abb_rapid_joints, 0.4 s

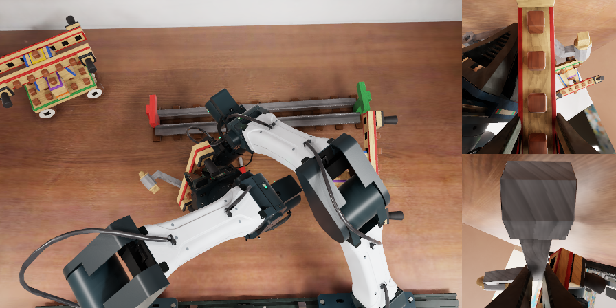R joints 36 128 87 -37 -50 82, 287 119 65, -34 70 -62, -71 -63 -32, 11. L joints -58 102 68 -71 -58 96, 266 98 162, 64 57 -52, -46 82 34, 31. Camera 31 29 898, 35 0 -94, -3 -100 -1
T_ROB_R: MoveAbsJ [35.8,128.4,87.4,-36.9,-49.6,81.7], vmax, fine, tool0;
T_ROB_R: g_MoveTo 11.2;
T_ROB_L: MoveAbsJ [-57.6,102.5,67.8,-70.7,-58.1,95.7], vmax, fine, tool0;
T_ROB_L: g_MoveTo 31.0;

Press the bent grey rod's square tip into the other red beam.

T_ROB_R: MoveAbsJ [34.4,128.2,86.2,-37.4,-49.8,80.1], vmax, fine, tool0;
T_ROB_R: g_MoveTo 0.0;
T_ROB_L: g_MoveTo 0.0;
